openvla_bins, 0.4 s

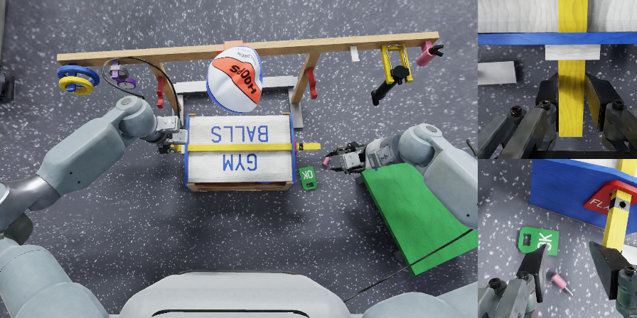R 292 10 1035, -51 15 84, -31 -95 -2, 40. L -210 -37 1085, 17 23 96, 2 97 -23, 22. Camera 1213, -1 -24 -97

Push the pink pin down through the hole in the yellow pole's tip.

132 139 135 152 165 87 100 128 128 128 128 128 128 21
